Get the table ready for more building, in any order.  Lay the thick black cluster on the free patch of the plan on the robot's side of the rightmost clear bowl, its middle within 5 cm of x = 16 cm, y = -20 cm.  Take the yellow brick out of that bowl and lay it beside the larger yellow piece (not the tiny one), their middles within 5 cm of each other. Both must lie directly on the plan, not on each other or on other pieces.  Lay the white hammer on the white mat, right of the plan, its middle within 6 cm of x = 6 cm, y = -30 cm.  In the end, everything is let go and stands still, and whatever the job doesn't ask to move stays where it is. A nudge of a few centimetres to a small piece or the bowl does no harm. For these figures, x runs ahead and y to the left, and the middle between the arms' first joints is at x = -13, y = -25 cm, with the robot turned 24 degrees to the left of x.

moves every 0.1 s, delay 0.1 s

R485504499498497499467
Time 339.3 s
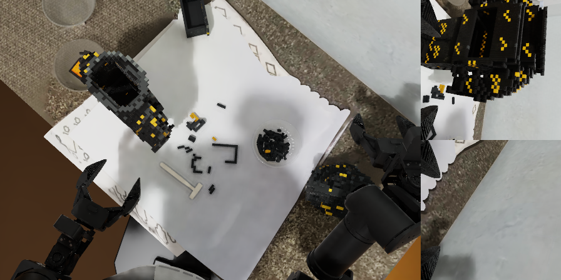C583 R604728297507560580600496494093e552713187 L445727263546528584588498453093e388671136

R471508498496494499467
R462510499495492499472
R463510498494492498486e509500489
R463510498494492498500e511500489
R464510498495492497500
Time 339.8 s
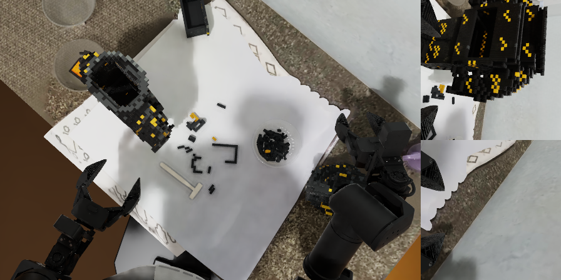C583 R589732296500567575600494505060e553714184 L445727263546528584588498453093e388671136

R462510498495492498500
R462511497494492498500
R463509498495492498500
R462509499495492498500
R463509499495492498500
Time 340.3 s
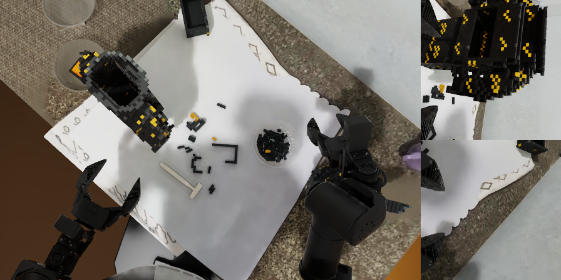C583 R570737295493573568598492519060e555714183 L445727263546528584588498453093e388671136

R463508499495492498500
R464508498495492498500
R463508499495492498500
R463509499495492498500
R463509499495492498500
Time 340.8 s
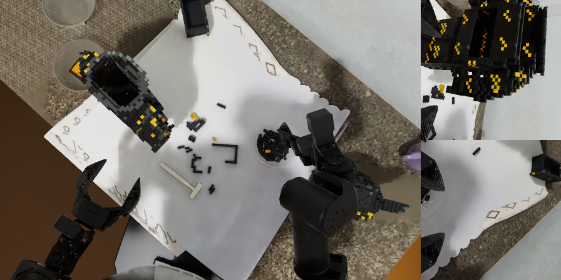C583 R550742294485580558594492534060e555712187 L445727263546528584588498453093e388671136

R464509498495492498500
R464509498495492498500
R464509498495492498500
R463509499495492498500e489498515
R463509499495492498500e486498515
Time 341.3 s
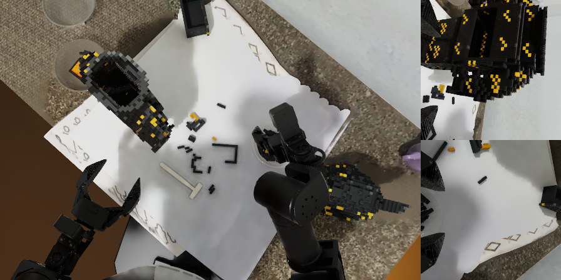C583 R532747293481585549588493547060e553711193 L445727263546528584588498453093e388671136

R462510498494492498500
R464509498495492498500
R463510499495492498500
R464510498495492498500
R463509498495492498500
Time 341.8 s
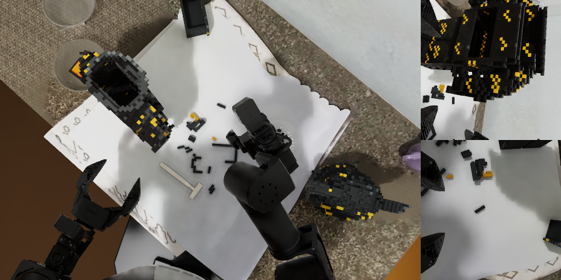C583 R514751291477590538581495559060e545709200 L445727263546528584588498453093e388671136

R464509498495493498500
R464510499495493498500
R464511499494492499500
R468510499495492499500
R480506499497495499500
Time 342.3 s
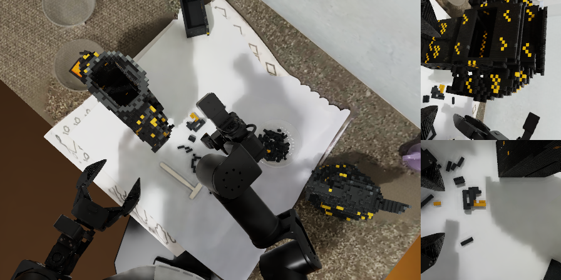C583 R498756291475593527573499568060e538707206 L445727263546528584588498453093e388671136

R487510501
R490514503499499499500
R490513502
R493509502
R495508502500499500500
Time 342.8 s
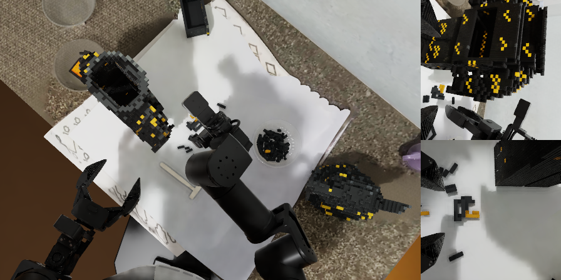C583 R493762292476594525571499570060e536705209 L445727263546528584588498453093e388671136

R496507501
R496506501
R496505502499499500500
R496506502
R497505502
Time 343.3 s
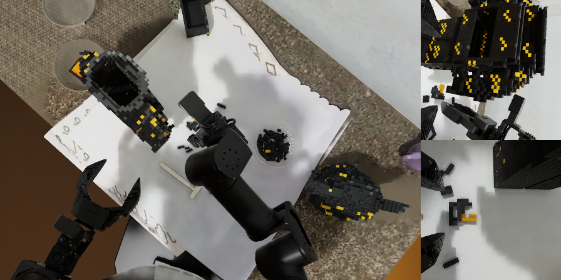C583 R491765292475594524570500571060e536704210 L445727263546528584588498453093e388671136

R498503501
hold
hold
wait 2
R497511504
R496522508
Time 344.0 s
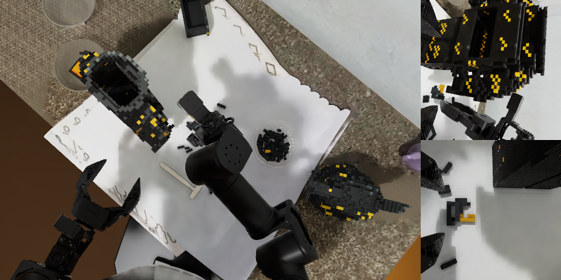C583 R489769293475594524570500571060e537703211 L445727263546528584588498453093e388671136

R499523506
R500519503
R500513501
R500509500
R500504501500500499460
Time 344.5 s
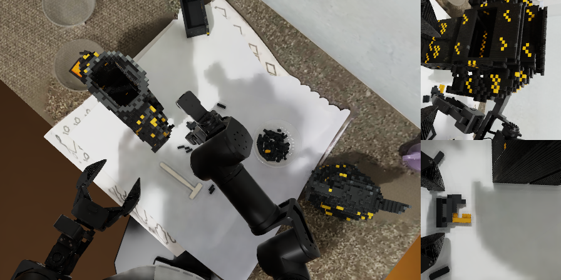C583 R488776295475594524570500571056e537702212 L445727263546528584588498453093e388671136

R500502500500500499460
R501500501500500500460
R501501500500500500460
R501500500500500500460
R501500499500500500460
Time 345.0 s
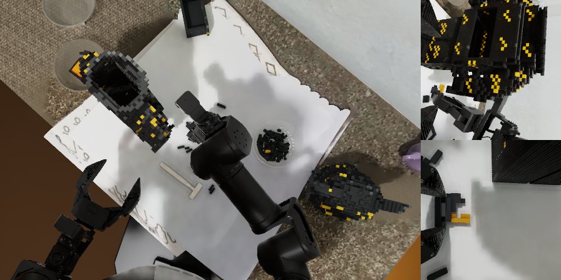C583 R488776295476594524570500571043e537702213 L445727263546528584588498453093e388671136

R502492499
R502484498
R505474497
R507469495
R505480497
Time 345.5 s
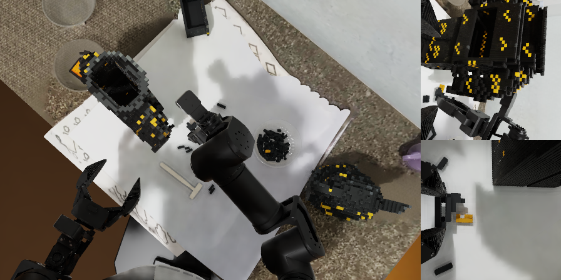C583 R490767293476594524570500571043e540701213 L445727263546528584588498453093e388671136

R501493500
hold
R501501499
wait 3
R508501486500497500490
R514502473500493500490
R518503466499492499490
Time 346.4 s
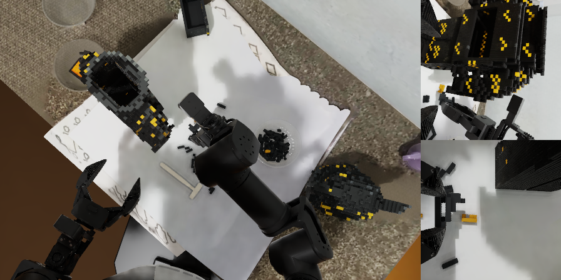C583 R493766288475594523567500574043e546701211 L445727263546528584588498453093e388671136

R516501466500491500490
R516501467500491500490
R517502467500492500490
R515501467500492500490
R516501466500491500490
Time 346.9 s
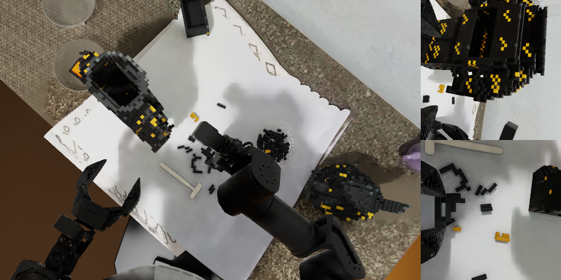C583 R503767270471594518554500584043e564701199 L445727263546528584588498453093e388671136

R516501467500491500490
R517501467500492500490
R516501467500492500490
R514502470500492500490
R509501479500494500490
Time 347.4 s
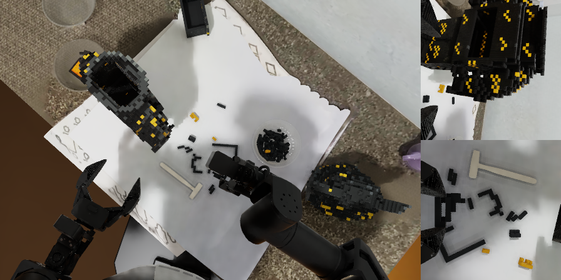C583 R511767255469594514542500591043e576699188 L445727263546528584588498453093e388671136

R506508487500497500490
R503512492
R503514493500499500490
R502511495
R503510496
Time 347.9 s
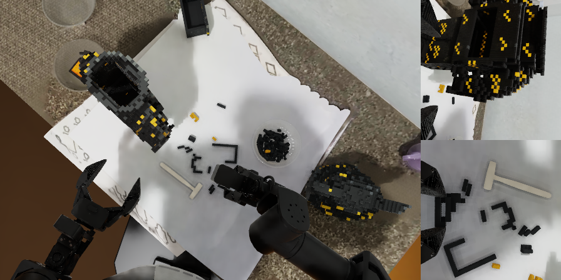C583 R512772251468594513539500592043e580698183 L445727263546528584588498453093e388671136

R502508497500499500490
R502507498e503497499
R502507498
R503506498
R502504498
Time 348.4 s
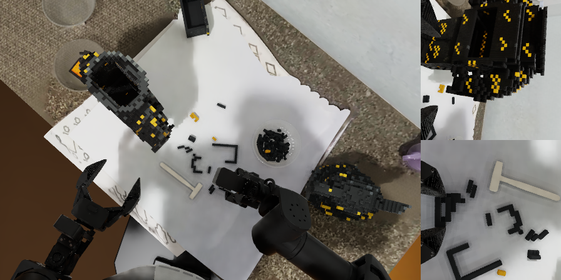C583 R513776250468594513538500592043e580698181 L445727263546528584588498453093e388671136

R501503499500499500514
R500501500500499500513
R500500501500500500511
R500499501500500500505
hold
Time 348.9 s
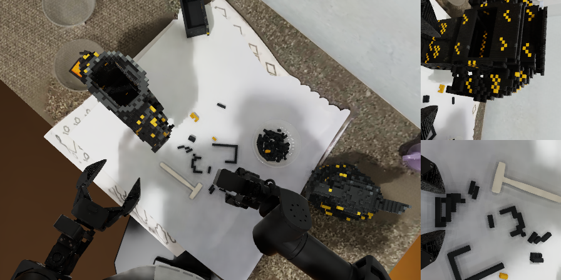C583 R513776249468594512538501593053e581697182 L445727263546528584588498453093e388671136

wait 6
R502486500
R503472499
R507461506501492497500
R510458510501484495500
R521473521501486494463
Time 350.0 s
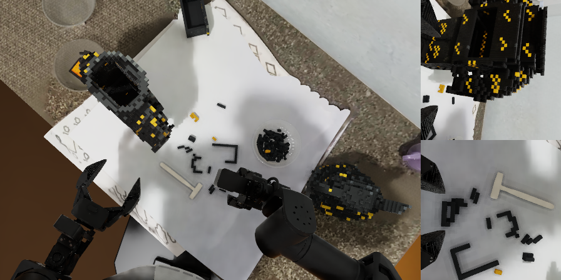C583 R516762251470595507525501597050e585690186 L445727263546528584588498453093e388671136

R529490526501490495463
R533500527500492496470
R522500517500496497487
R522502517500496497500
R523504519499493497500
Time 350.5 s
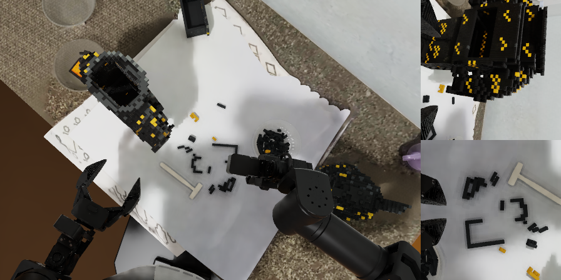C583 R525761260474596504513500599017e589681193 L445727263546528584588498453093e388671136

R530504524500494496500
R521502517500496498500
R517503513500497499500
R515503512500496498500
R515502512500497498500
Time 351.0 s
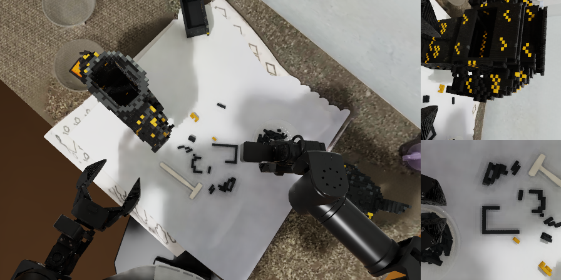C583 R536762268477597501504500600017e589678196 L445727263546528584588498453093e388671136

R511501510500497499500e497502503
R510502508e497503502
R506502506500499499500
R506501505
R505500506500498500500
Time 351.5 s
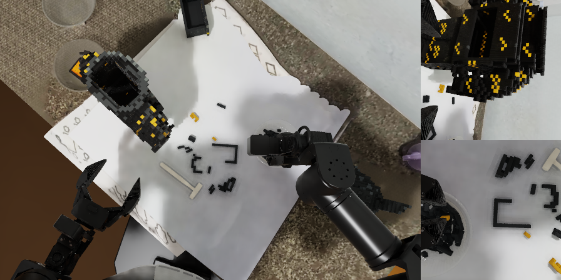C583 R541763272479598500500500600017e588678197 L445727263546528584588498453093e388671136

R507501505500498500500
R506501505500498499500
R503501503
R501501502
hold
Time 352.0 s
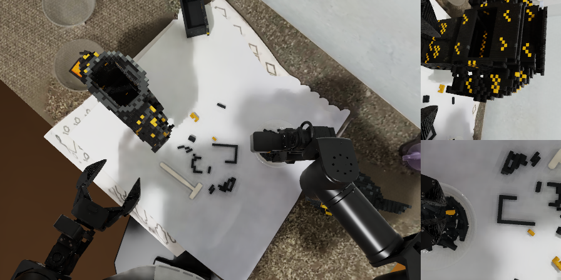C583 R542763274480598500498500600017e588678199 L445727263546528584588498453093e388671136

hold
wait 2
R498511500500497500500
R497522499500493500500
R497524497499496500500
R498520497
